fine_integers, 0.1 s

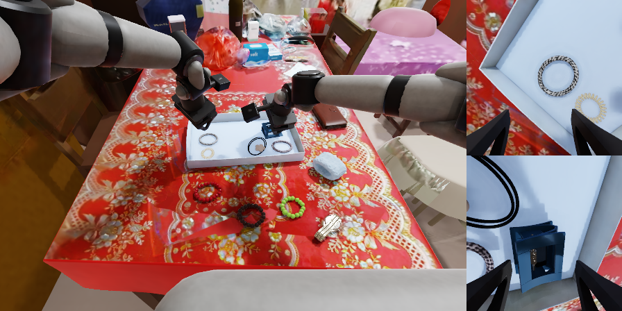R 634 -64 45, 39 7 -92, 89 22 39, 59. L 591 158 91, 36 -2 -93, -69 -68 -26, 56. Base. Camera 64 60 493, 70 0 -72, 0 -100 -1
63431,-6434,4541,17552,22341,4342,5854,59108,15829,9106,-27118,11919,-5232,5553,0,0,0

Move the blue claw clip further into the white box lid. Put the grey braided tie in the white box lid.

62955,-6690,7076,17467,22278,4466,8508,56558,17298,10845,-27149,11986,-5141,9000,-1,0,-4
